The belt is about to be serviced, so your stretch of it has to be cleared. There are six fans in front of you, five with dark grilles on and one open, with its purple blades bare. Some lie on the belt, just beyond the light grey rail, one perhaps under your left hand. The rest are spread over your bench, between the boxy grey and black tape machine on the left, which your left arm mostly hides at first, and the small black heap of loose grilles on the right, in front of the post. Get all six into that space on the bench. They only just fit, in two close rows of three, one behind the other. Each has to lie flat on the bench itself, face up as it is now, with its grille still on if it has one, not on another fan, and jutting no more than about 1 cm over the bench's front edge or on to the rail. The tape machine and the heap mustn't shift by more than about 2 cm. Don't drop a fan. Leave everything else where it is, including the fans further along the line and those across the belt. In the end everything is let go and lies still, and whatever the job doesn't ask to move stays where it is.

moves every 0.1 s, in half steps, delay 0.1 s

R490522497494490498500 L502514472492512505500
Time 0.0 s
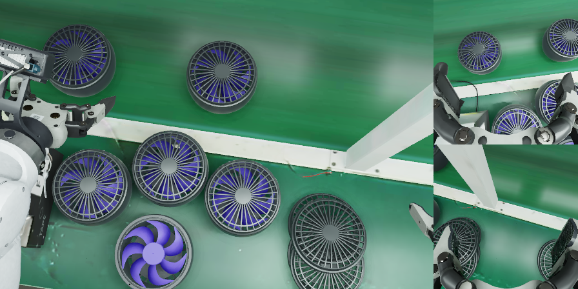C578 R588678272488559580599500515122e564664153 L447671312521558579597498475121e420666190

R479546491490480495500 L506528443487526509500
R469572488483468493500 L503548410479542516489
R463588485479462491500 L504564385473556520489
R471572486481470493500 L501570376474560524484
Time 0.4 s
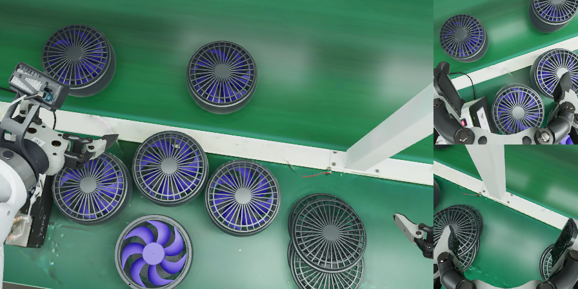C578 R582691269475567570594499535122e569663153 L450680295537571560585502447111e411662185

R479552491488478495500 L501572374478562526490
R490524497494488496500e540484497 L504572369478564528486e400440473
R498508500e535482491 L508572369478562530491e397434490
L512566369478556530488
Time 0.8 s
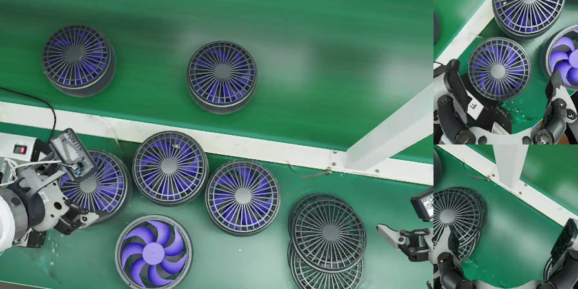C578 R579697269471571564590499543122e575661154 L450693272542584534557505418097e396655179

L515558373478550530492
L513540403484536523492e447460522
Re518488493 L511526433489524515500e450462532
Re518488493 L502514468497514510500
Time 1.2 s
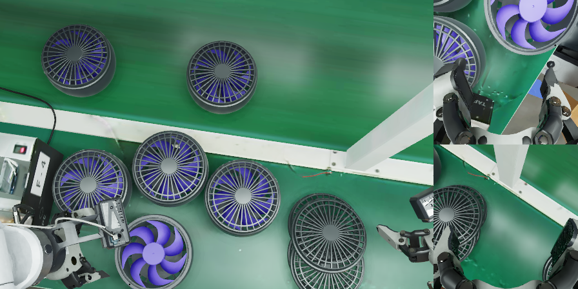C578 R579697269471571563590499543122e577660153 L453703248532594509527500404085e384646181

L501504490
hold
hold
hold
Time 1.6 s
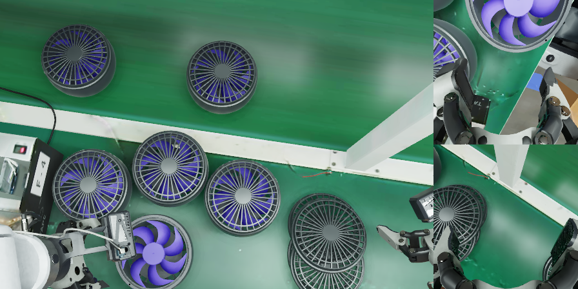C578 R579698268471572563590498544122e579659153 L453704247531595508525500403085e382644183

L500528500
L500556500
L502574494e504504502
L502580494e504506504
L506560496
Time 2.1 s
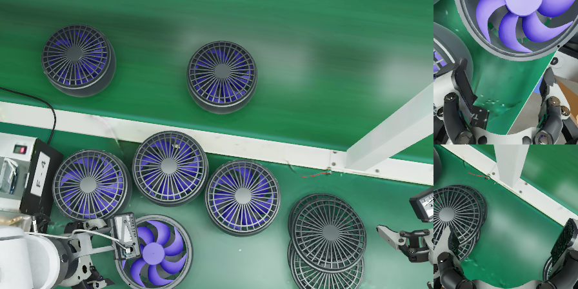C578 R579698268471572563590498544122e579659153 L453717247531595509525501403085e383646183

L516538497
L530514498
L538504497498504498500
L552496492500510498500
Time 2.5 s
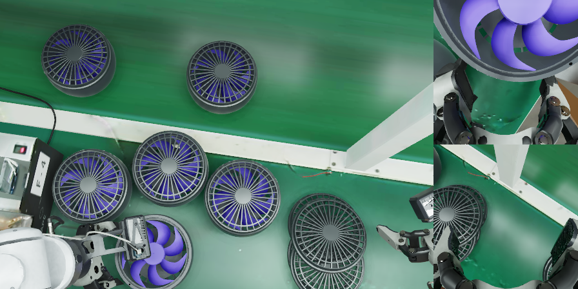C578 R579698268471572563590498544122e579659153 L456722246530595508525501403085e386649184

L561494489500514498500
L571494485500516498500e524524532
L573496487500516498500e525524538
L573496485500518498500
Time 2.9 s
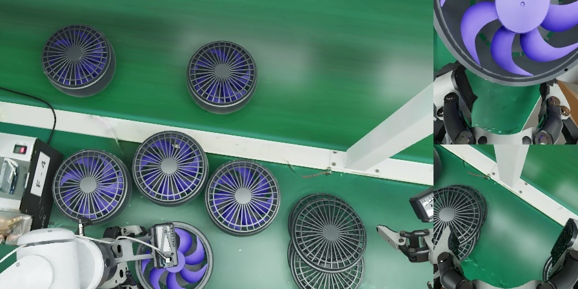C578 R579698268471572563590498544122e579659153 L468721244531595505516501401085e391654188

L575496484500518498500
L577496486500518498500
L577496488498518498500e538522547
L576494494500516498500e536518557
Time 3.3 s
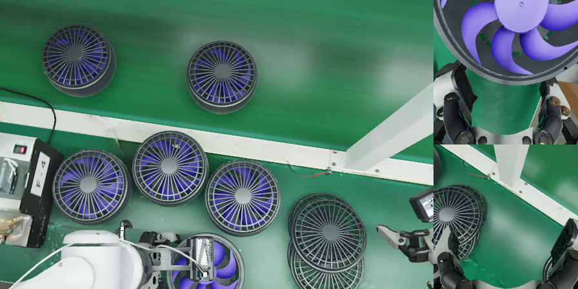C578 R579698268471572563590498544122e579659153 L484720241531595501502500400085e400660195

L574496501500518498500
L568496503500514498500
L562496503500512498500
L526486504500508498500e503496546
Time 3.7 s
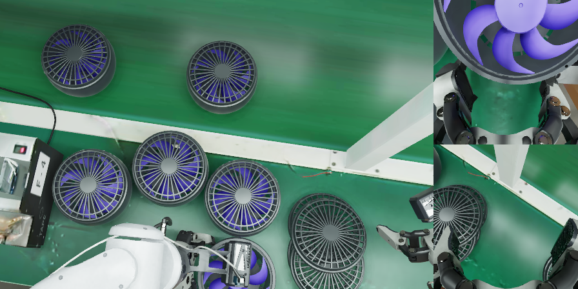C578 R579698268471572563590498544122e579659153 L496720242531595498492500400085e406662204

L494474506e471484544
L483454509
L494434504
L504432504e487484543
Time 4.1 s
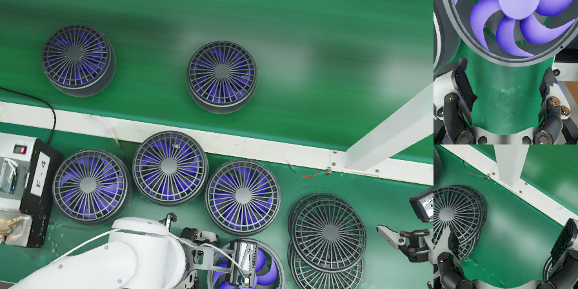C578 R579698268471572563590498544122e579659153 L495713242531595497490500400085e405661211

L504442504e480476560
L498468504
L500490502
hold
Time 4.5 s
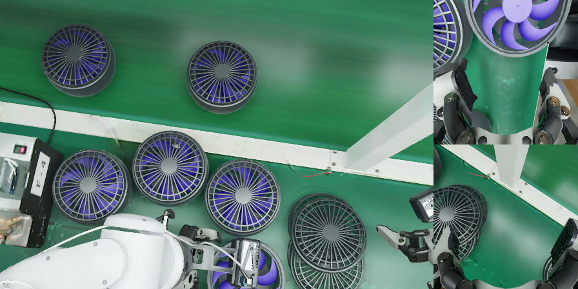C578 R579698268471572563590498544122e579659153 L496704243532595497490500400085e403658218

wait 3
L483498519498488504500
L467496541495474510500
L443492572493460517500e463448575
L429490592493452521500
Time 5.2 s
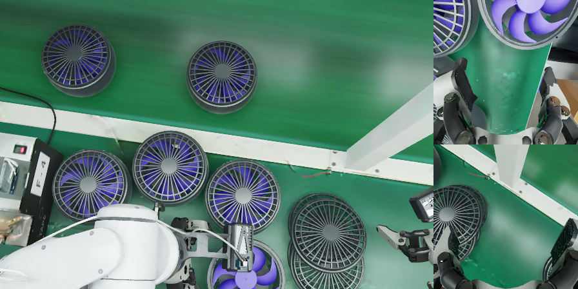C578 R579698268471572563590498544122e579659153 L490703249526596497508495400085e400653224

L420492606494446523495
L419494604492444523495
L416496606492442523495e479426568
L416496606492442523500e487428563
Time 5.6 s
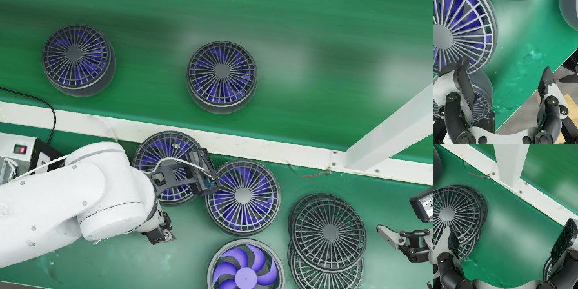C578 R579698268471572563590499544122e579659153 L476702266514599498544492411080e395642237

L414500609490442525500
L418502606488442523500
L423504598488444521500
L428504590488448521500
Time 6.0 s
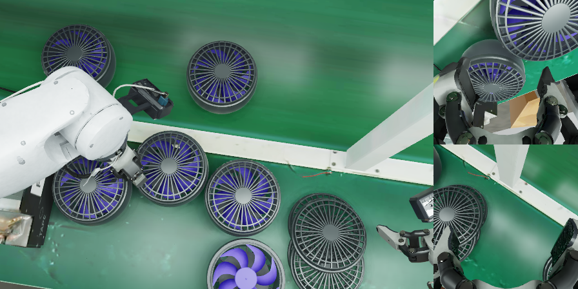C578 R579698268471572563590499544122e579659153 L460703287499600491578495438079e395630248

L447504566491462517495
L461502549495474512495
L484502521496488504500
L495500508
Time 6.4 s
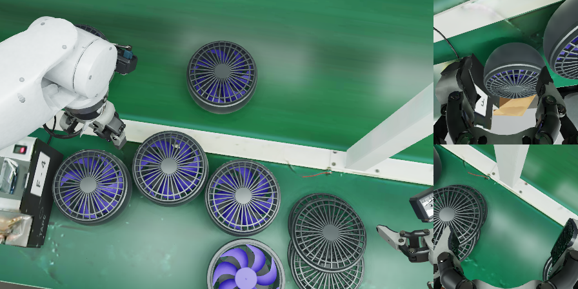C578 R579698268471572563590499544122e579659153 L449704300492598484592501460075e399624255

hold
hold
L504528502
L504556502
L502572496
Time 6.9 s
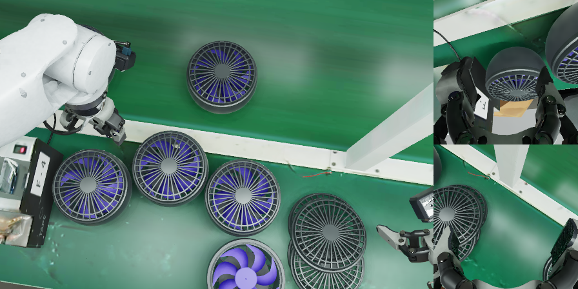C578 R579698268471572563590499544122e579659153 L450707301493598484592500460075e400624255

L500572498e525512506
L499548486e508498505
L492522475
L494506466
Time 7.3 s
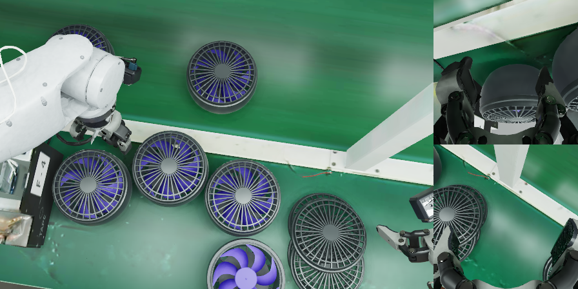C578 R579698268471572563590499544122e579659153 L450719299492598484592500460075e403627255

L491502457
L488498445
L485496435e457478483
L485498427e457476483
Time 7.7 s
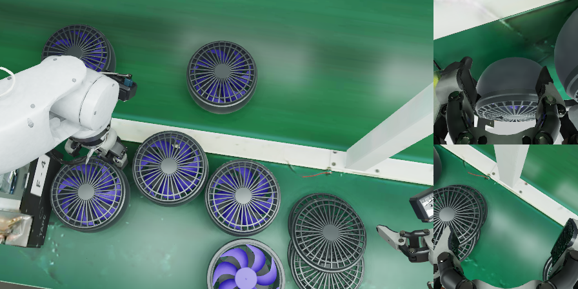C578 R579698268471572563590499544122e579659153 L448718291493599485592500461075e396626252

L482498425
L485498427
L484500423
L487500429
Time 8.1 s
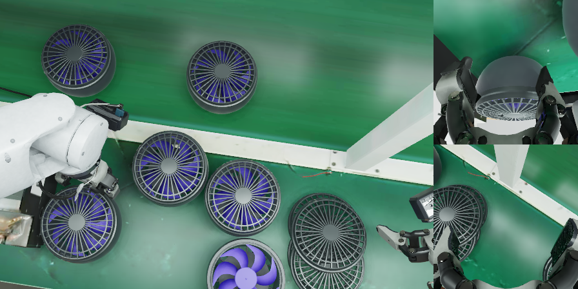C578 R579698268471572563590499544122e579659153 L445718277493599485592501460075e388622247

L487500435
L494492470
L498482504
L501462514e499470514
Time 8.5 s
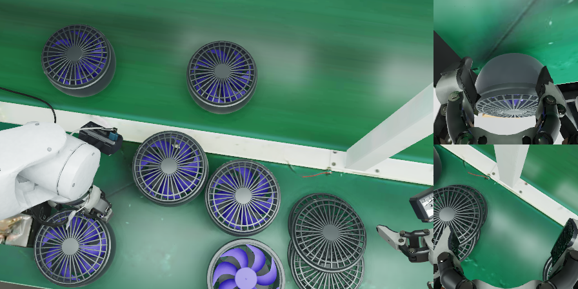C578 R579698268471572563590499544122e579659153 L443716268492598484592501460075e383620244

L503446510e493460511
L498444506
L500450502
L500472502
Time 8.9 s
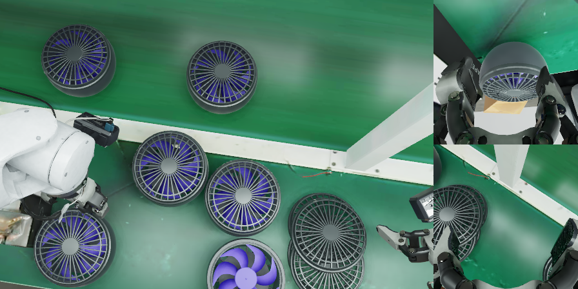C578 R579698268471572563590499544122e579659153 L444707269492598483592501460075e382615245

L502490502
hold
hold
R468504506504508502487 L522498522500500496500
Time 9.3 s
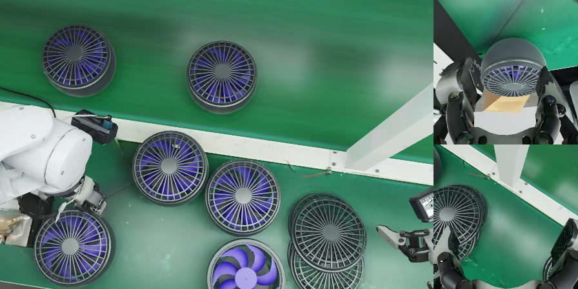C578 R579698268471572563590499544122e577659152 L444704270492598484592501460075e383614246

R437508513508514503487 L545496543498500494500
R390510532509520511469 L576494573497500490500
R371514550509528513475 L595494591495500486500
R361508578505526520463 L604496603495500486500e603504567
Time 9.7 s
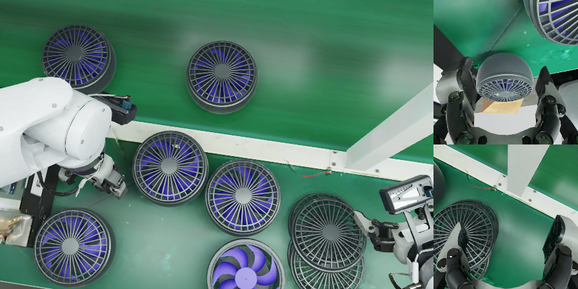C578 R563701274480568570596499528089e565664155 L457704282499598480591493460075e394616254

R369508594500522522475 L606498602495498488500e617500562
R390506610494520523467 L600500603495498490500
R402508614490518523478 L597502595495498488500
R431500595493514517480 L575502571497498490500
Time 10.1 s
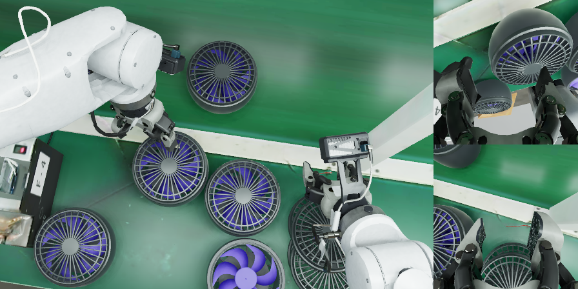C578 R542705293482569570598514511047e550670169 L478704302508597476590483460075e416618263

R449498570495508512489 L554502550498498494500
R477498536496504506494 L524502524
R491496515 L511498507
R498498504
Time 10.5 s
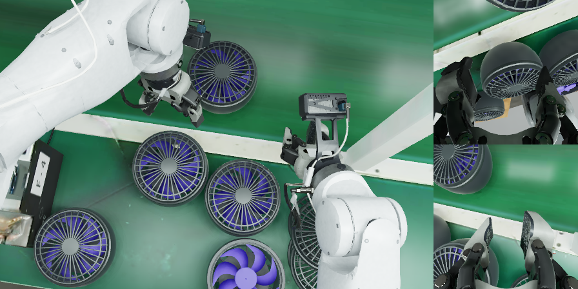C578 R535705302481570569598519507037e544671181 L484704308510596475590480461075e429619265

hold
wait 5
R489502519496504504493 L500528500
R481504538493506509493 L500554502
R465504569489508513482 L500572496
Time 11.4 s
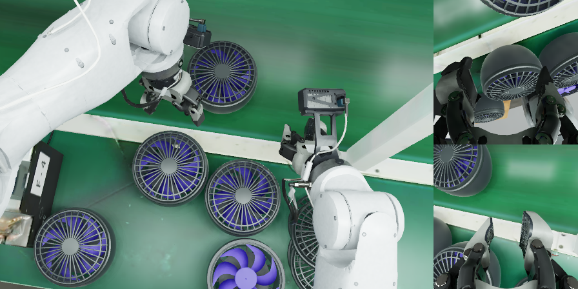C578 R533706305481572567597522504031e542671187 L485708309511596475590480461075e432621265

R458504589487512515486 L500572496
R459502595487512517483 L497552486
R463502591485510517489e502474606 L494530476
R473500570489508513487e514476581 L487512465
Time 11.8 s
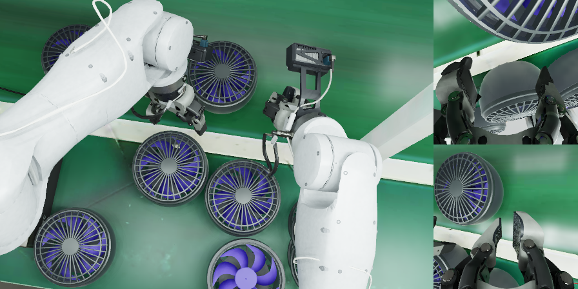C578 R525708322477576560594534492007e539668204 L485718307511596475590480462075e435625263

R486498551494504504494 L483504457
R496500524 L480500445
R497498510 L481500433e423490496
L482502425e431490493
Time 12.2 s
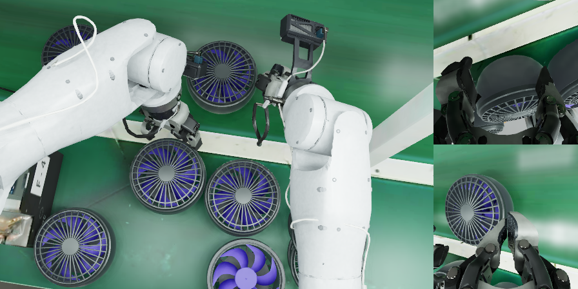C578 R523708328477578559593535490000e540665213 L483718297511596476591480462075e422625262

Re522504502 L484502423
Re524504500 L492500424
R508502499 L496502422
L498502422
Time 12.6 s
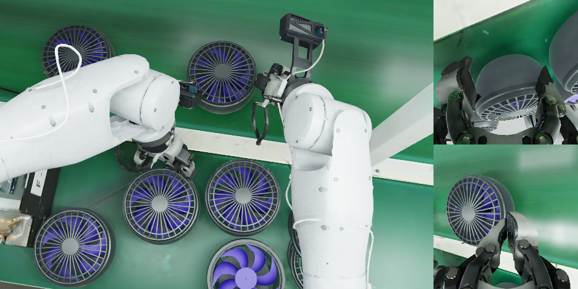C578 R523708329477578559593536490000e542665213 L481717285511597476590481462075e412624260

L496504420
L498502424
L498502420
Re518502503 L499502428
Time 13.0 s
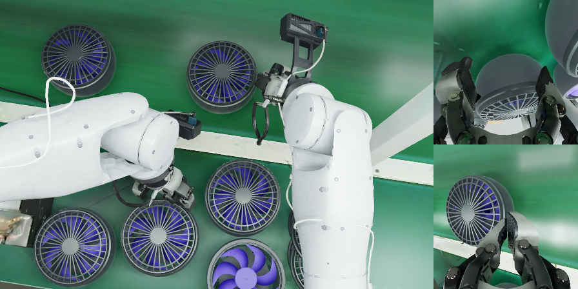C578 R523708329477577559593536490000e542665213 L481717271511597476590481462075e406625257

Re518502503 L497504434
R504500502 L498494470e487510489
L500484500e498502498
L501462512
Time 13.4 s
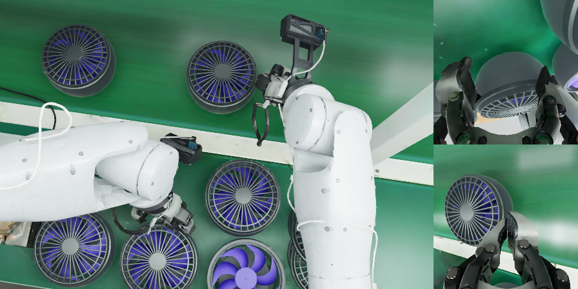C578 R523708328477578559593535490000e544666213 L481716262510596475590480461075e402626255

L501446510
L500446504
L498452504
L498472500
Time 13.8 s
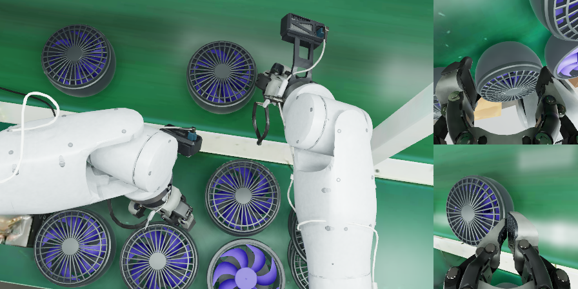C578 R523707329477577559593536490000e545665213 L481706264510596475590480461075e401623256

L500490502
hold
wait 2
L511506509500514500500
L523512518500528500500
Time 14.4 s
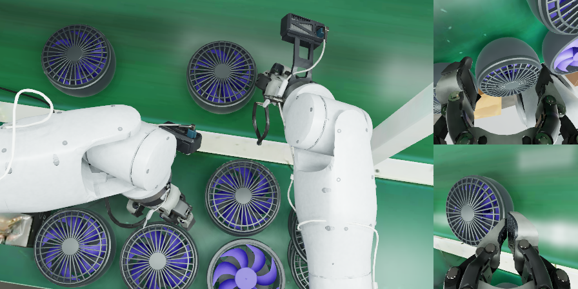C578 R523708329477577559593536490000e545665213 L482704264510596474588480458075e403622257

L524534522502526500500
L515552517502518502500
L504568506500508502500
L502570498
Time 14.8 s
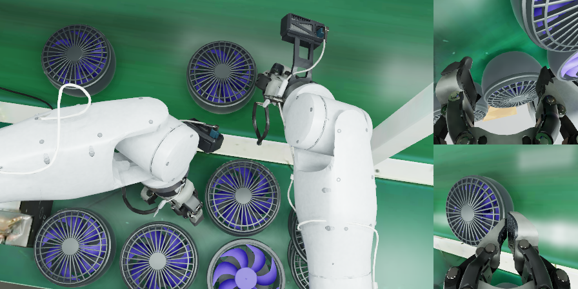C578 R523708329477577559593536490000e545665213 L486711267506596474582480446075e409623260

L493550482
L492526471
L489508465
L487500461
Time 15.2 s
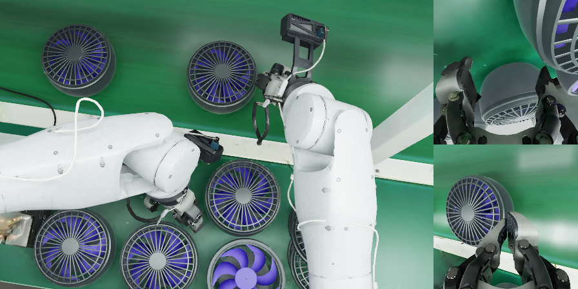C578 R523708329477577559593536490000e545665213 L485719263506596474582480446075e410627258

L495486484
L503474510
L503454516
L505440510
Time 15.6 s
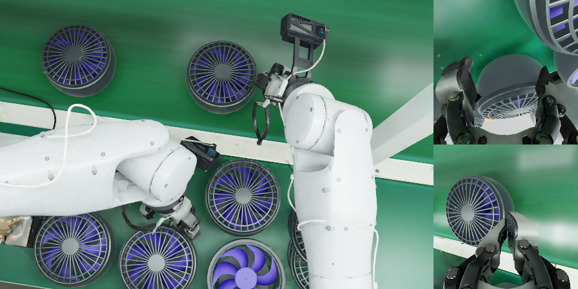C578 R523708329477577559593536490000e545665213 L484715262506596473582480446075e408626258

L502442504
L500450504
L500472502
L500492502e500486506
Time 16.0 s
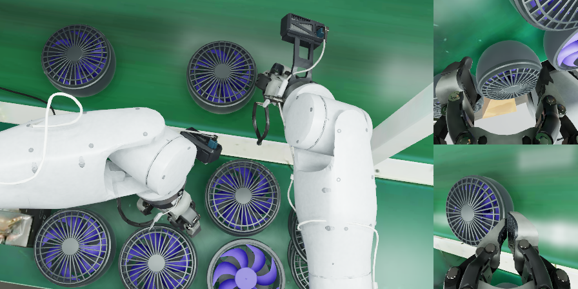C578 R523708329477577559593536490000e545665213 L485705263506596474582480446075e406621260

Le500490504
hold
hold
hold
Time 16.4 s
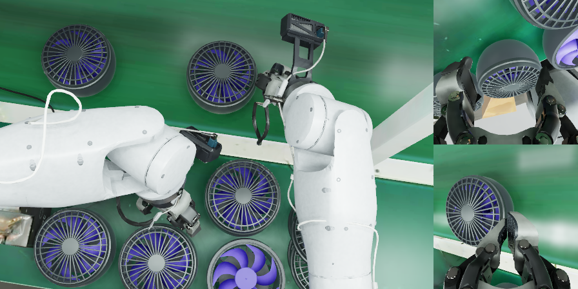C578 R523708329477577559593536490000e546666211 L484705262506596474582480446075e406619260

R512496471502492496500 L510502501512508497500
R522490442503482490500 L518504505522518494500
R543488405507476481500 L528506502533530492508
R555486380510472477500 L536508503543536489508
R567488369514472475500 L534508497537534491509
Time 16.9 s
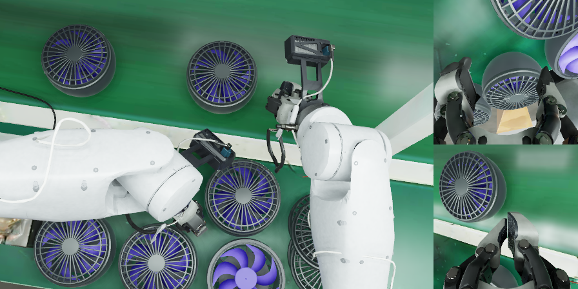C578 R529705316475577559596528504000e552669201 L489706264508599492572489431079e407619261

R572488366516476477500 L528508496529528492505
R583488370516478479500 L516532499518518495500
R587490371514476479500 L506556498508508499500
R594490383510474479500 L502562496
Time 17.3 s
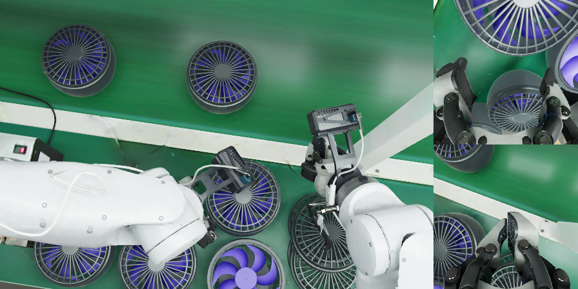C578 R545701288475572565596509527000e568668172 L494712265514599510558500419085e410620261

R596488391509472481500 L502556496
R582490422505478488500 L514532503e516528493
R562496443499484490500 L525514508500502500500e522522496
R532498474500492494500 L535500515500510498500
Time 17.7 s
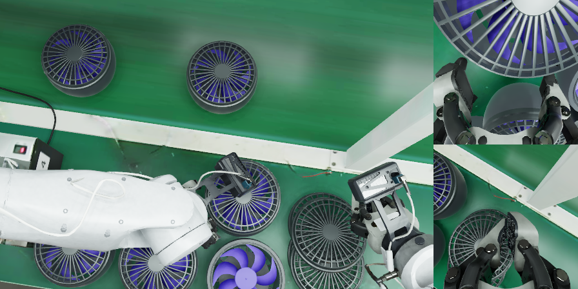C578 R559698273470571563591500542000e579660155 L495719265513599510558501418085e413625260

R513500491 L533498518500518500500
L536494523502522500500
L538492525502524500500
L511482515500514500500
